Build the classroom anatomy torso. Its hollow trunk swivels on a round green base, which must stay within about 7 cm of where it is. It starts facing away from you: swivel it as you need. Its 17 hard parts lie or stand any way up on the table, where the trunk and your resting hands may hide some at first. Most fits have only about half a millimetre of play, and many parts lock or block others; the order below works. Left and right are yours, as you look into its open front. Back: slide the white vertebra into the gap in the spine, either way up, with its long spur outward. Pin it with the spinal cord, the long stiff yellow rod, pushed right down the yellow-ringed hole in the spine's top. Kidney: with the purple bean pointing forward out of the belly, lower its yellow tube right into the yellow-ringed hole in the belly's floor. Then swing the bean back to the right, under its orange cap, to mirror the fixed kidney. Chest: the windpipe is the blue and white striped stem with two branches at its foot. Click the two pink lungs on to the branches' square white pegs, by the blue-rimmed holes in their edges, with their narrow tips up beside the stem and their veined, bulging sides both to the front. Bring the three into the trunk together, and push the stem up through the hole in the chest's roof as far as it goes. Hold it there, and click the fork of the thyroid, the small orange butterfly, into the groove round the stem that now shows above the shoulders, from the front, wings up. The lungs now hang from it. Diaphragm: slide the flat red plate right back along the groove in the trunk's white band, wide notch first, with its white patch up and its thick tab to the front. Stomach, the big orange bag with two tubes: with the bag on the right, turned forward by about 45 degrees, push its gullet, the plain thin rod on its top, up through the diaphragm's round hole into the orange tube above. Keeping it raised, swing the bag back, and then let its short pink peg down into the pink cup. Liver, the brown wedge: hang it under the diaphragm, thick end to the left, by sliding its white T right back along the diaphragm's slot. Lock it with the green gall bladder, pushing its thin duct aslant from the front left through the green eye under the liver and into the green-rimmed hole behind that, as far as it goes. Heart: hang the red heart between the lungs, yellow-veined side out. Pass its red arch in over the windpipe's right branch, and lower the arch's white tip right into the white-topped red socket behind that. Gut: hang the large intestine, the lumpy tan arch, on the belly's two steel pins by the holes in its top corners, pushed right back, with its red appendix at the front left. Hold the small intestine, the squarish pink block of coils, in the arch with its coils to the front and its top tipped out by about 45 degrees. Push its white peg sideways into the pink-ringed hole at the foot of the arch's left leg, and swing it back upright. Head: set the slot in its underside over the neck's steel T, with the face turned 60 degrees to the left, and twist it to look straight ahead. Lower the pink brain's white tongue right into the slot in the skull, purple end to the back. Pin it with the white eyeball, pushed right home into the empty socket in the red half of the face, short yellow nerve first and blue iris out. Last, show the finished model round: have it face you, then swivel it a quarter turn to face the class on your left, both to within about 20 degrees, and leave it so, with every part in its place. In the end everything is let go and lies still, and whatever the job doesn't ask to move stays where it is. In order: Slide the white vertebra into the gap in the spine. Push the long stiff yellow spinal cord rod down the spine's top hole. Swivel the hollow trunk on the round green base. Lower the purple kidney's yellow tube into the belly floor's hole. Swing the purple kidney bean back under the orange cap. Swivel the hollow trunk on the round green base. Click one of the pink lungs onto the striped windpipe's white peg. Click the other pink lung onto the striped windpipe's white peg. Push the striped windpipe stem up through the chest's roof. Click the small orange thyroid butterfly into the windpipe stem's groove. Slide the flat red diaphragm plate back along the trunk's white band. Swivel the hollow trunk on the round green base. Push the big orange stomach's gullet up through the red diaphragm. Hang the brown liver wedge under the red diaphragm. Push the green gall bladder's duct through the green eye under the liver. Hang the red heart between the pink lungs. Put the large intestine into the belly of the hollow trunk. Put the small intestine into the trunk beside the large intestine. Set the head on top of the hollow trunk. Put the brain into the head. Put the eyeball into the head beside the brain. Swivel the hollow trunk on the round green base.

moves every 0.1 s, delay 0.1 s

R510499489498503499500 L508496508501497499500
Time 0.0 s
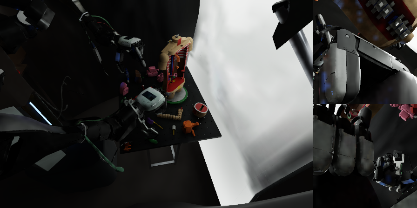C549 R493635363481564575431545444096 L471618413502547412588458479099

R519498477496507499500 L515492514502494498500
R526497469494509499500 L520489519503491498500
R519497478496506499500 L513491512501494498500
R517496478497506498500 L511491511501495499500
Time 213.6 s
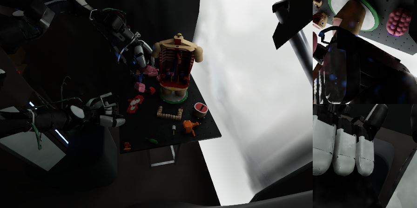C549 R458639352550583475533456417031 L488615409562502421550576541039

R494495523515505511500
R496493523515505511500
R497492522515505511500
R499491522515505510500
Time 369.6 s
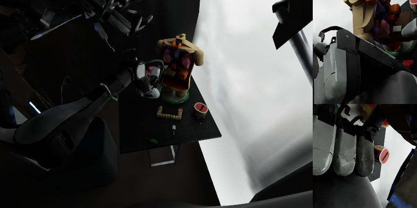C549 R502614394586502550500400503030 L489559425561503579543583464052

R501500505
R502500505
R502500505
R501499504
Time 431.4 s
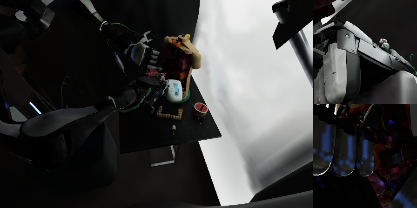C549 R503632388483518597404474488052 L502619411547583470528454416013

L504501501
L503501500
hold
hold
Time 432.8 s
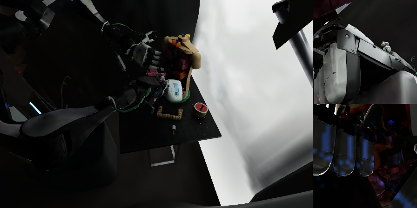C549 R503632388483518597404474488052 L504620411547583470528454416013

L503501500
L502501501
hold
hold
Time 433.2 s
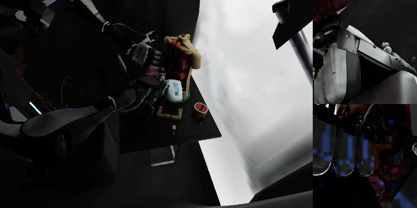C549 R503632388483518597404474488052 L504620411547583470528454416013

hold
L502500500
L503500500
L502500501
hold
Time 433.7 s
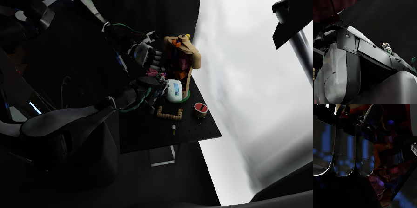C549 R503632388483518597404474488052 L505620411547583470528454416013

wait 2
L501500501
L502500501
L502500501
L501501501
L501501502
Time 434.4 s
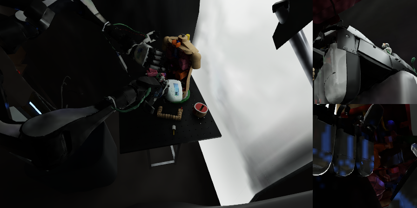C549 R503632388483518597404474488052 L505620411546583470528454416013

L501501502
L501501501
L501501501
L501501501
L501500501
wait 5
L501501501501500500535
L501501501501500500535
L500501501500500501526
L496496493498502500516
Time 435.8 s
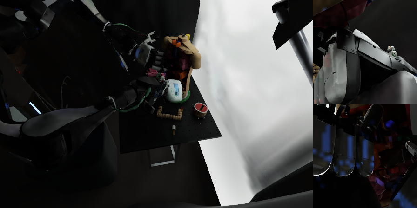C549 R503632388483518597404474488052 L506622413546584473531456415030

L496496494499502499511
L497498496499502499508
L499498497499501500506
L500499499499500500505
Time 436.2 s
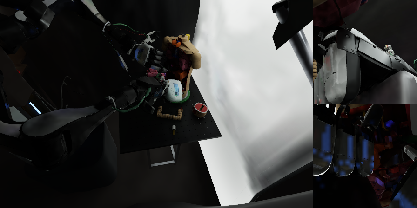C549 R503632388483518597404474488052 L506621412547584471529455416038

L500500499
L499501499
L494497500
L489492501
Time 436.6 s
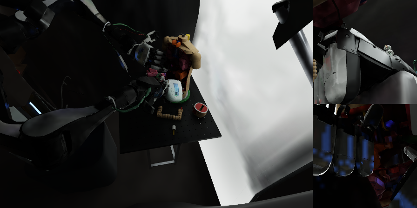C549 R503632388483518597404474488052 L506620412547583471529454416039

L483487503
L479483504
L485488503
L494494503
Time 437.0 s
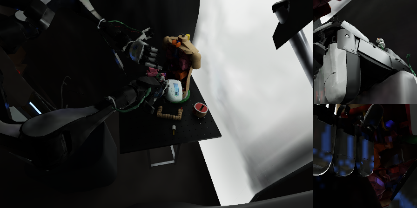C549 R503632388483518597404474488052 L499616412546584470529454416039

L499499502
hold
hold
hold
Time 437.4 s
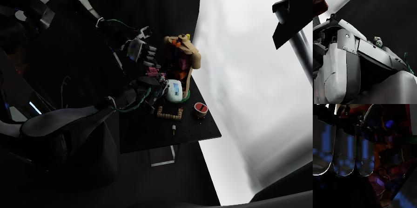C549 R503632388483518597404474488052 L498615412546584471529454416039

hold
R502491491502500495473 L492507511503500502516
R504482482505500490473 L484514521505500504516
R505480476504500488481 L481516526506499504512
R498480479503497489493 L481518528506498505508
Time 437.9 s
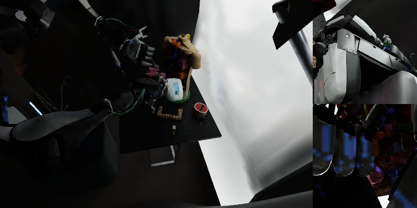C549 R504627386484514598402483486032 L495618417544586474531458414047

R489478486505494490500 L481519527506498506506
R485479491505492491500 L483518525506499506505
R480483495502490493500 L483518526507499506505
R476484499501488494500 L483519528508498506505
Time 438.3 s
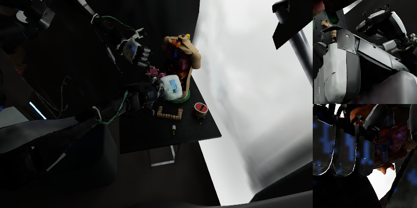C549 R500619382478509597403497478029 L488625427538591481535467412050

R475485502502488495500 L484518526507498505500
R473488504500488496500 L484517526507498506500
R470491504498487497500 L483518528508499507500
R471492505499487498500 L484517527508499506500
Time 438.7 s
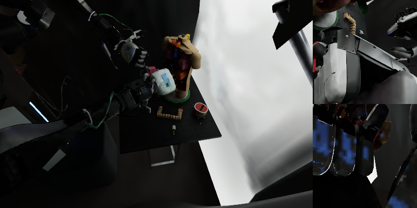C549 R490614383462509592407503462029 L482632436530595491539479411051

R471495506497487499500 L484517528508498506500
R471499505495487498500 L483517530509498507500
R472498506496488499500 L485516529509498506500
R474501506494488499500 L485516530509498506500
